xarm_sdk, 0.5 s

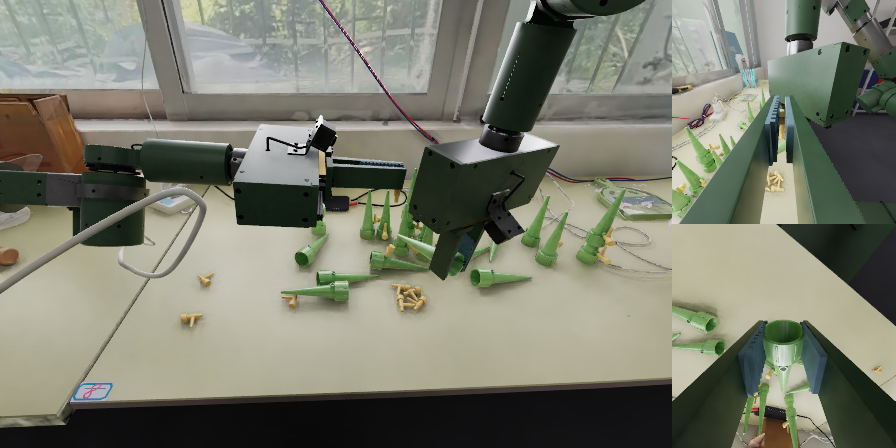R 433 -138 117, 1 11 -99, -53 84 9, 27. L 450 -58 226, 6 -99 -10, -100 -6 0, 6. Base. Head 0 35. Camera 131 -2 377, 83 1 -56, 1 -100 -1
right.set_servo_cartesian([433.0, -137.7, 117.1, 175.0, 4.0, -148.4])
right.set_gripper_position(264)
left.set_servo_cartesian([449.7, -57.5, 226.0, -178.5, -84.5, -88.0])
left.set_gripper_position(56)
base.move(0.0, 0.0, 0.0)
head.move(0.0, 34.5)

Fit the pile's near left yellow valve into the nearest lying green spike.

right.set_servo_cartesian([436.7, -126.0, 127.0, 175.4, 7.2, -128.4])
right.set_gripper_position(0)
left.set_servo_cartesian([449.7, -57.6, 226.0, -177.8, -84.5, -88.7])
left.set_gripper_position(26)
